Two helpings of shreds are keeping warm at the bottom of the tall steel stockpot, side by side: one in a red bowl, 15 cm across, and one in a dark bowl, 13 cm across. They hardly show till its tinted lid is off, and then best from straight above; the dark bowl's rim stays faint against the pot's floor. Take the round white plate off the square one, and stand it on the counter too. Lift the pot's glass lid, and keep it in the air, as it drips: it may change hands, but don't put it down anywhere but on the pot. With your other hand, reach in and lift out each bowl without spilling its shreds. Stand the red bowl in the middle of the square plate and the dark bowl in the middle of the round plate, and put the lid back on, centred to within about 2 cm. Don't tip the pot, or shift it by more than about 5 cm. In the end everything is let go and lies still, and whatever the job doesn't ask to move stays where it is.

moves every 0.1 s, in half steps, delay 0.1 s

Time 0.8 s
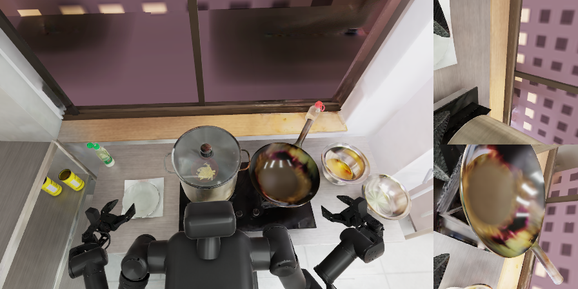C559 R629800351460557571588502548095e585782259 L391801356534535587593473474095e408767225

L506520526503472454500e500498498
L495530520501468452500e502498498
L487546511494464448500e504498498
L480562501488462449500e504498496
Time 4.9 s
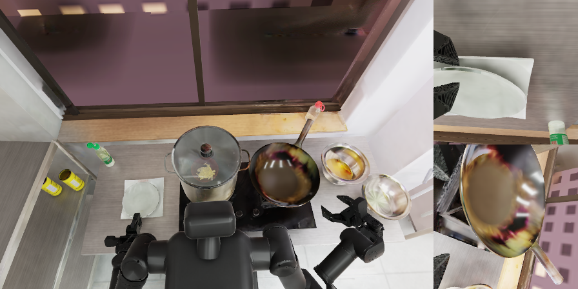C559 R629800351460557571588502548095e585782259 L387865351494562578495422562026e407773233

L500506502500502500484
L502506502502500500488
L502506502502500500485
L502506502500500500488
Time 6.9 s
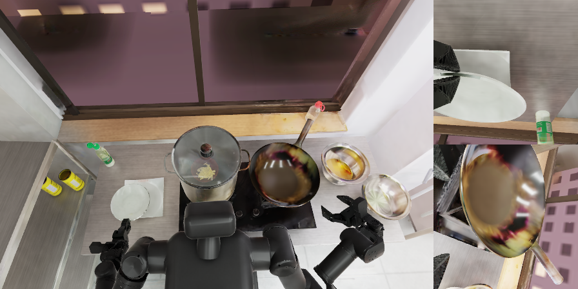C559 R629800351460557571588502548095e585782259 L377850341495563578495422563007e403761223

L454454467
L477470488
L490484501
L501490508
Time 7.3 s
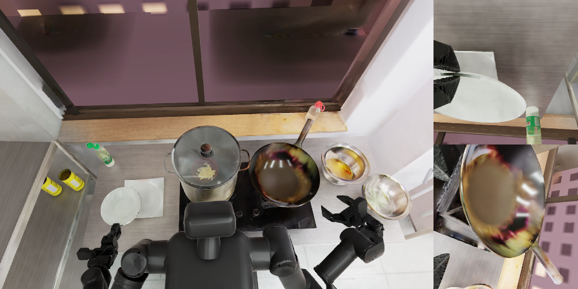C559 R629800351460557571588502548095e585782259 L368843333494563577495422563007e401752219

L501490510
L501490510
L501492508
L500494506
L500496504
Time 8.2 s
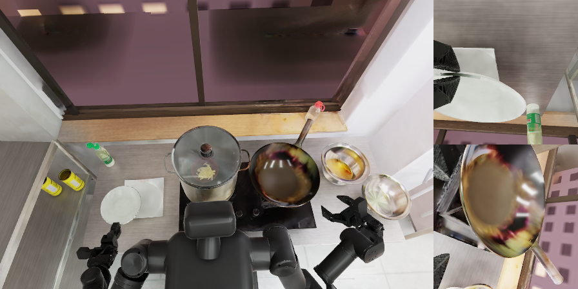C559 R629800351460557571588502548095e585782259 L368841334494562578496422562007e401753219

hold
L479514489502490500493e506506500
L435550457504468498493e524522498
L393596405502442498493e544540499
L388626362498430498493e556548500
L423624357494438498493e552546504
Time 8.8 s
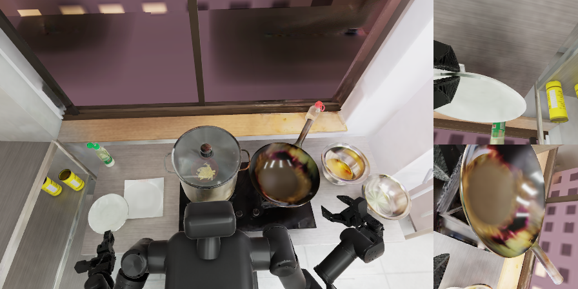C559 R629800351460557571588502548095e585782259 L355850326477559577483420557007e405756219

L464588396494460498493e536532505
L493538456498486498493e516514503
L500508494
hold
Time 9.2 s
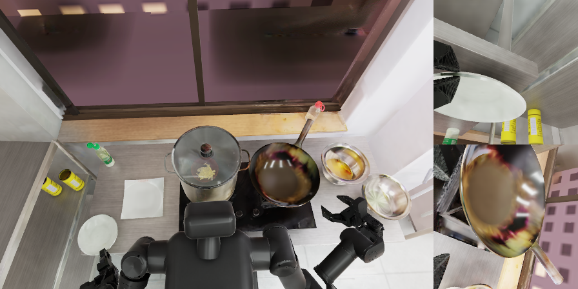C559 R629800351460557571588502548095e585782259 L345868305456562565465422551007e412763220

hold
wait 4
L500504500
L500508502
L502510504
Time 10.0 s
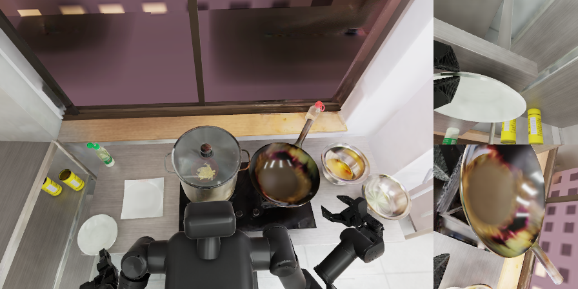C559 R629800351460557571588502548095e585782259 L345868306456562565465421551007e412763220

L504508506
L502508506e480494505
L500508504e476492506
L502510502
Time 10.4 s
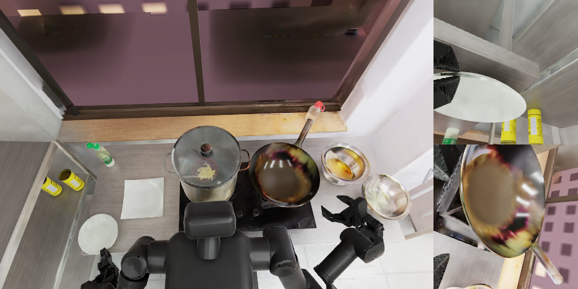C559 R629800351460557571588502548095e585782259 L345869307456561566465421550007e411764221

L504512498
L502510502
L500508504
L500508504
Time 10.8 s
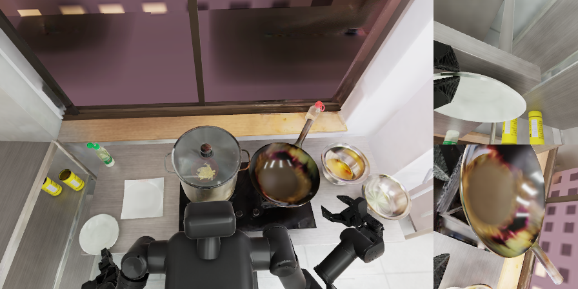C559 R629800351460557571588502548095e585782259 L345871307456562565465421551007e409764222

L500508504e486498505
L502506502e486496503
L504504498
L504504494
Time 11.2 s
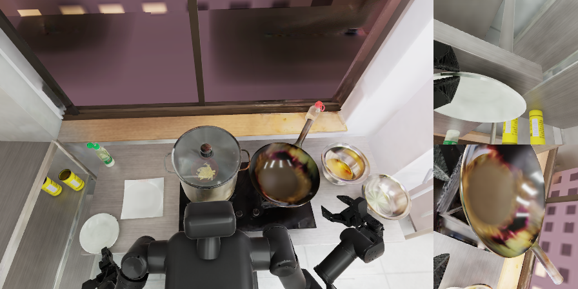C559 R629800351460557571588502548095e585782259 L345872308456561566466421551007e408764223

L502504496
L502504496
L502504496
L502504496
L502502498
hold
L500502498498500502522
L502502498498500502522
L511492487500500500518
L518480477500500500507
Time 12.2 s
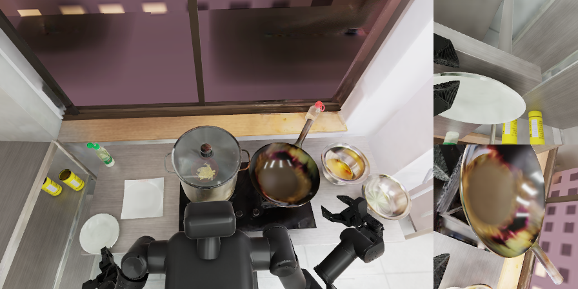C559 R629800351460557571588502548095e585782259 L345872307456562565466421551020e408764223

L521460464
L523444460
L516444467e501438464
L508450475e492442473
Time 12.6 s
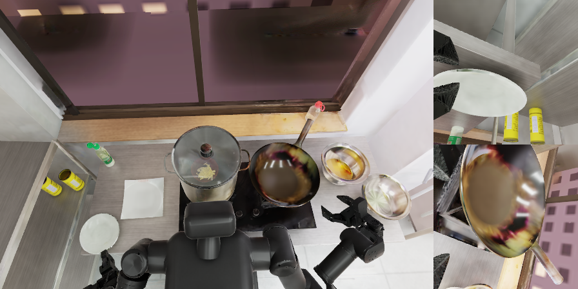C559 R629800351460557571588502548095e585782259 L350863301456561565465421551027e411756216

L507472489
L502490494
hold
hold
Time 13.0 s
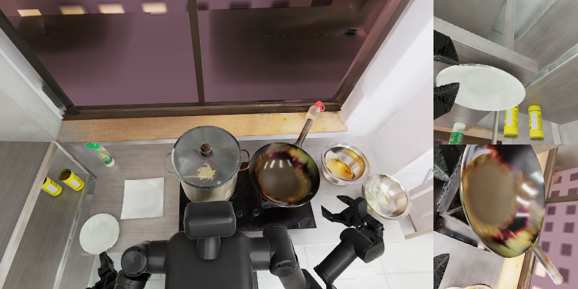C559 R629800351460557571588502548095e585782259 L351859299456562565466421552027e410750213

hold
hold
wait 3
R491496515502498502500e500502506
R464480553511496507500e497508520
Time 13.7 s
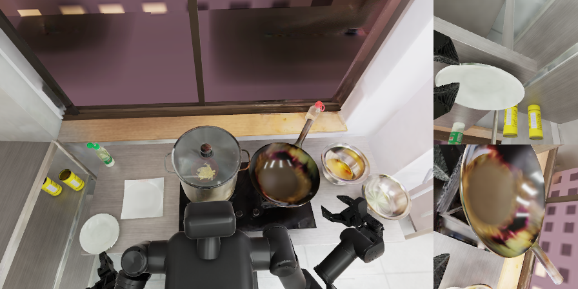C559 R628800352460557571588502548095e585782260 L351858299456562565466421551027e410750213

R425456602521492513500e495516542
R382428641527486518500e493520563
R341400662532478526500e490522583
R303372663534472528500e487520599
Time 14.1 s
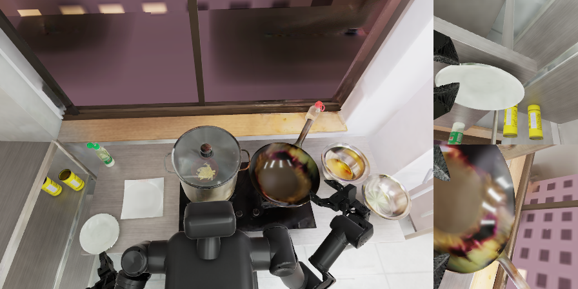C559 R611790374449541576584505554095e584784269 L351858299456562565466421551027e410750213

R272350647532468528500e486514609
R245336613528460526500e482506616
R232334569524454522500e480496618
R231340525519452515500e480488616
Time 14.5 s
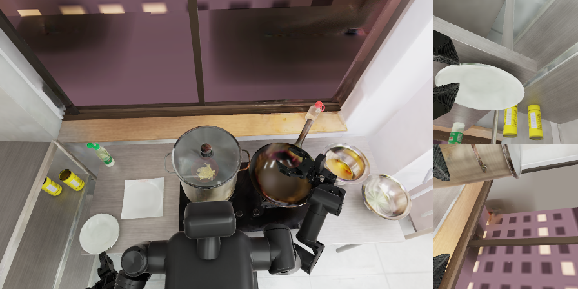C559 R564761400426514566568509573095e581787289 L351858299456562565466421551027e410750213

R242362481514454505500e480480610
R268388447512456497500e481474598
R302418426509458491500e482472586
R346448425507466489500e485472569
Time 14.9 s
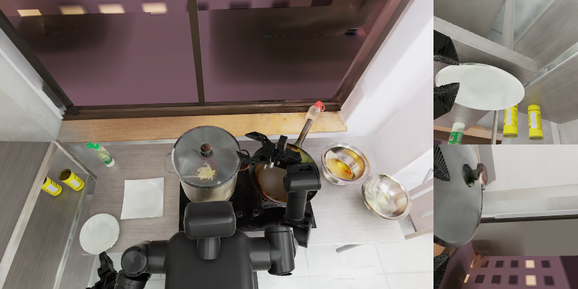C559 R514737395409507541541505591095e578783309 L351858299456562565466421551027e410750213

R391468436507476489500e488478551
R437484458505486492500e492486531
R475492482504494496500e497492514
R494496496
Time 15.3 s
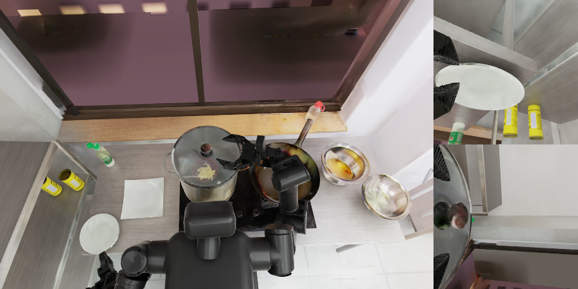C559 R495732385405512527527500596095e576779318 L351858299456562565466421551027e410750213

hold
hold
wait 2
R492504503500500500486
R484508505500500500486
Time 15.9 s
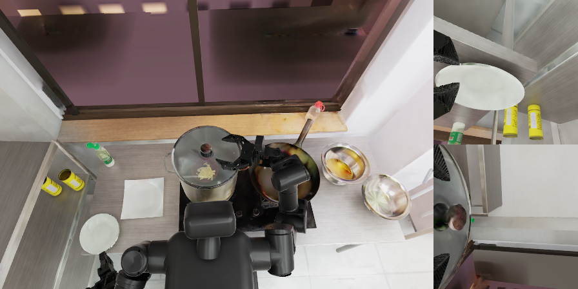C559 R494732384404512527527499596094e575779319 L351858299456562565466421551027e410750213

R482510505498500500488
R484510505498500500494
R484508505e510500493
R486506503e514498493
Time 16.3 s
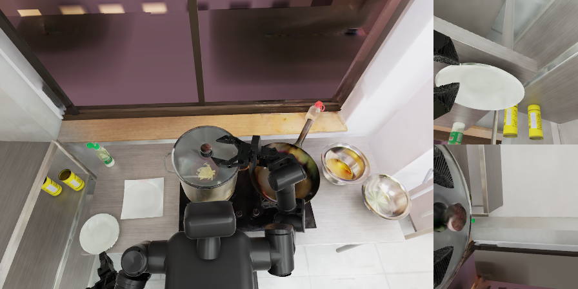C559 R491733385404512527527500596080e574780319 L351858299456562565466421551027e410750213

R490510503500500500485
R490510503500500500485
R490510505498500500488
R492506505500500500495
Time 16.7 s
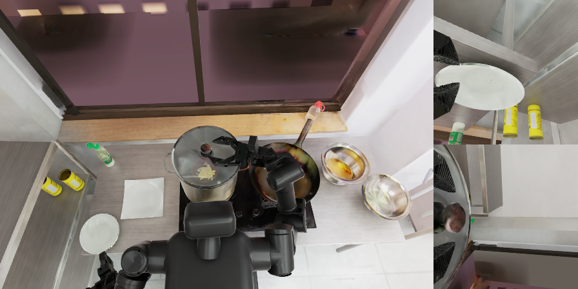C559 R488735386404512527527500596069e576779318 L351858299456562565466421551027e410750213

R492504505e510498497
R492504503e512496497
R494508502
R492506503
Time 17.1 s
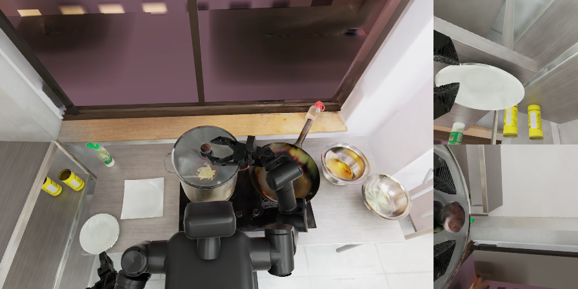C559 R487735386404512527527499596066e576779318 L351858299456562565466421551027e410750213

R492506503
R492506505
R492504505
R492506503
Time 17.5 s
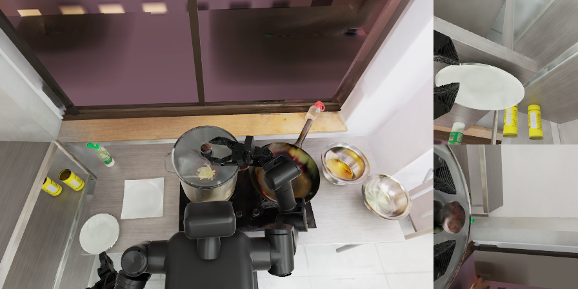C559 R485736387404513526527499596066e576779318 L351858299456562565466421551027e410750213

R490504503
R494504502
R498500502498500502460e510496499
R500500502500500502460e512496499
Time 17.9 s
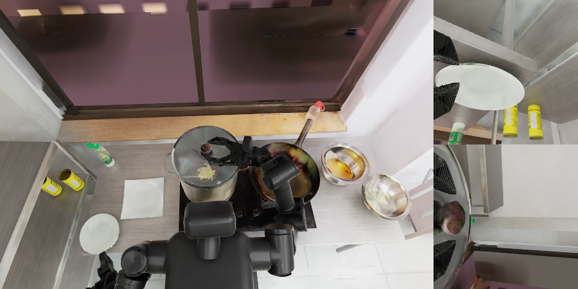C559 R484737387404512526527500596062e576779318 L351858299456562565466421551027e410750213

R502504502500500500460
R502504502500500498460
R502502502500502498460
R500502502498502500460
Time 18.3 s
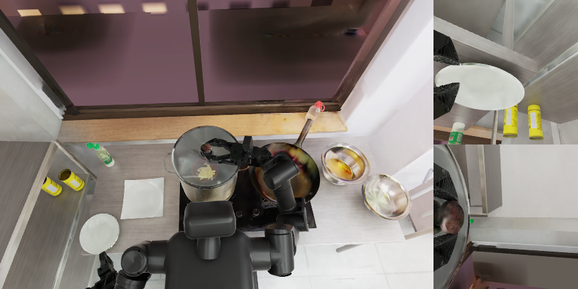C559 R484737387404512526526499596046e577779318 L351858299456562565466421551027e410750213

R500502500
hold
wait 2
R500490500
R500476500
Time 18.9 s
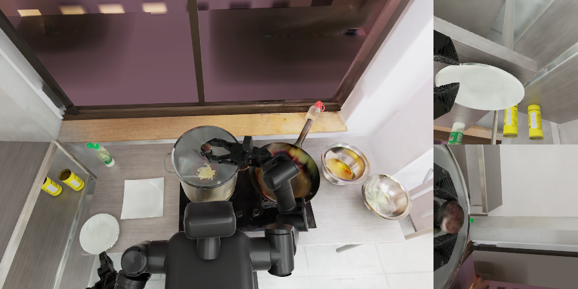C559 R484737387404512527527500596046e576779319 L351858299456562565466421551027e410750213

R500464500
R500452500
R498442500508498503490e504474534
R498438500508498503490e508470533
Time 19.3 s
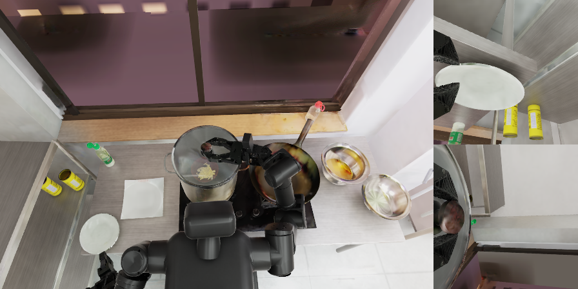C559 R484734387405514526527503596046e575777323 L351858299456562565466421551027e410750213

R502456500508500501490
R502470500508500501490
R500478498506500504490
R498478498506500504490
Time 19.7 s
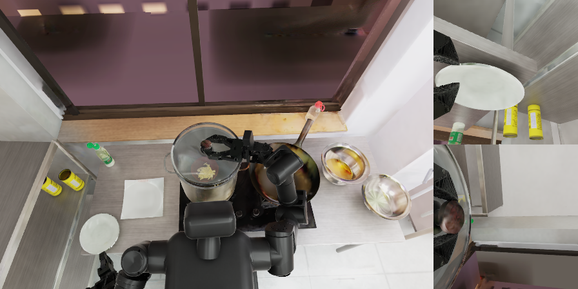C559 R484730387405514527527502596046e576774326 L351858299456562565466421551027e410750213

R498478498506498504490
R498478496506498504490
R500484498
R500490500
R500492500
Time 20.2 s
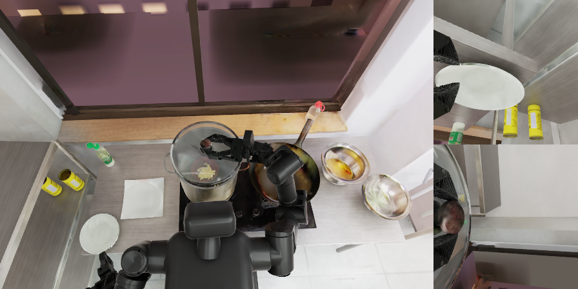C559 R484728387404513526527500596046e576774326 L351858299456562565466421551027e410750213

R500496500
hold
hold
hold
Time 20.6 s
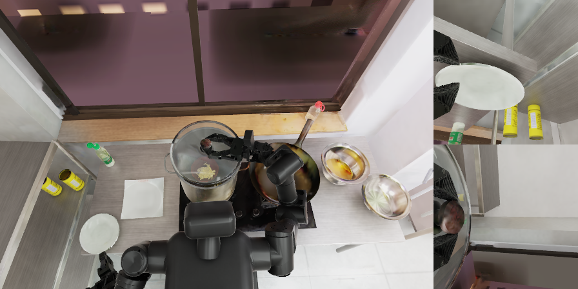C559 R484727387404512526527500596046e577773326 L351858299456562565466421551027e410750213

hold
R519500519498506500490e504498500
R575498567498522500490e518496493
R655498621498542500490e537494481
R731500650498558500490e554492472
R779498638500564500490e562488463
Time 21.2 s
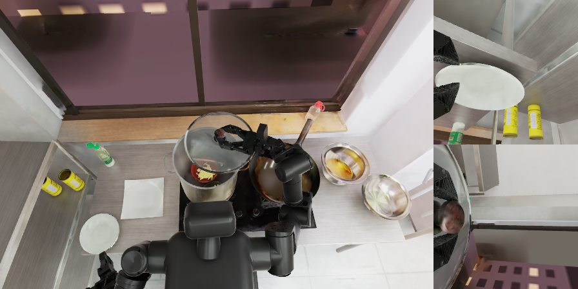C559 R505726404411512545545500589046e581772324 L351858299456562565466421551027e410750213

R798496605500562500490e561486461
R783494564498556498490e556484464
R731494529498546498490e546484471
R643494508500528500490e529490480
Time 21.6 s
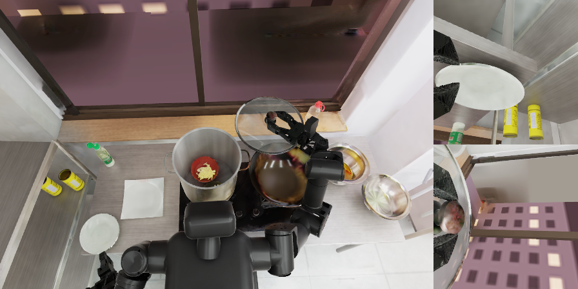C559 R557725422434512574575500566046e591770318 L351858299456562565466421551027e410750213

R556500500500510500490e511496491
R508502499
hold
hold
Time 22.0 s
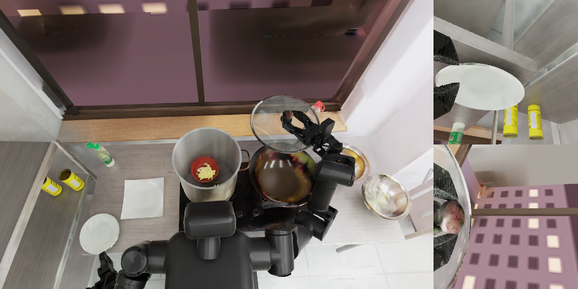C559 R575725423444512582582500557046e594769316 L351858299456562565466421551027e410750213

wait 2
L503492514504508502500
L506482528506516504500
L505472544508526505500
L506462556513532507500
L506460560513536509500
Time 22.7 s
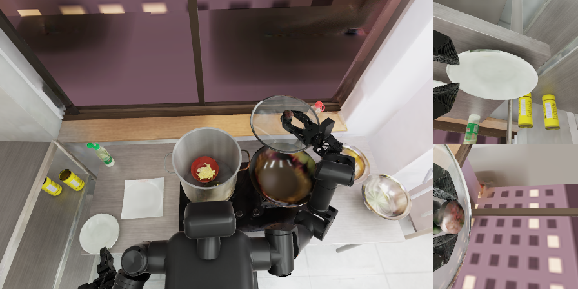C559 R574724423444512582582500557046e594769316 L352854307464556574475417550027e405748215

L508462560513536509500
L508460560513536511500
L510458559511536511500
L512458561511538509500
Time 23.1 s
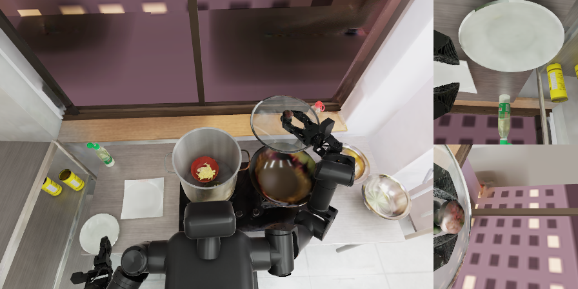C559 R575725423444512582582500557046e594769316 L355846317479547586492412546027e397746219

L514458559511538511500
L514458557511536511500
L516456559513536511500
L516454559511536513500
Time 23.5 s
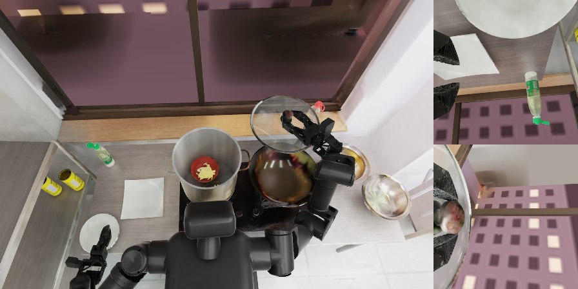C559 R575725423444512582582500557046e594769316 L358837329500539592510408538027e386744226

L518454559511536513500
L520452557511536513500
L520454555509536513500
L524452556509536513500
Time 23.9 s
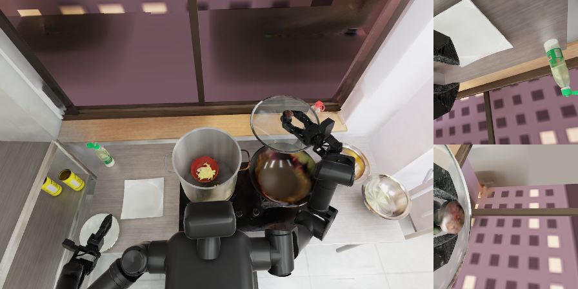C559 R575725423444512582582500557046e594769316 L363826342524531592530407524027e377741237

L526452552509536513500
L528450550509536515500
L528450550509536515500
L532450550509536515500
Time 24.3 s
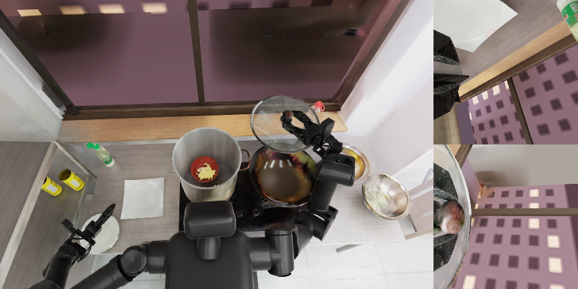C559 R575725423444512582582500557046e594769316 L369816353545529585543410508027e370737247

L532450548509536517500
L533448546509536517500
L535446546507534518500
L539446543507534520500
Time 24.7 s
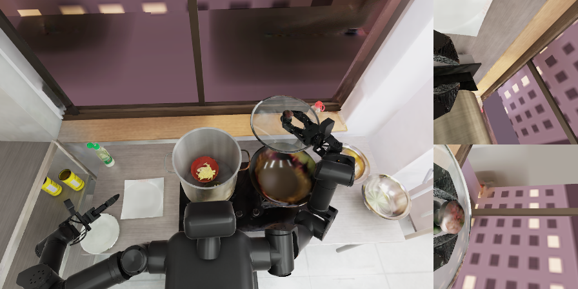C559 R575725423444512582582500557046e594769316 L375807361560530574553415491027e365733256

L543444543509534519500
L545442543509534519500
L547442539509534519500
L551438538510534521500
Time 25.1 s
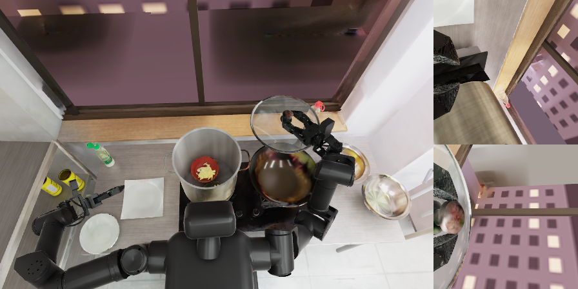C559 R575725423444512582582500557046e594769316 L384796370573537558560426471027e363729265

L553438536510534521500
L557434536510534521500
L558436532510532523500
L562432530510532523500
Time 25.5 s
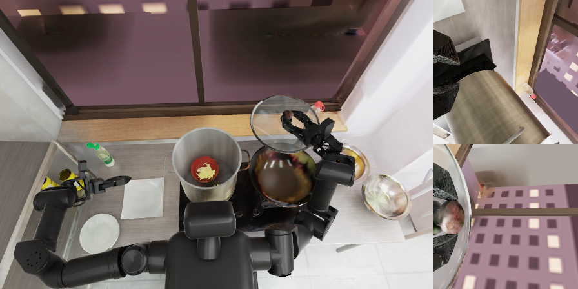C559 R575725423444512582582500557046e594769316 L395785376578546542562438452027e361726274

L564432527510532523500
L568432525510532523500
L570434519510532525500
L571432517510530525500
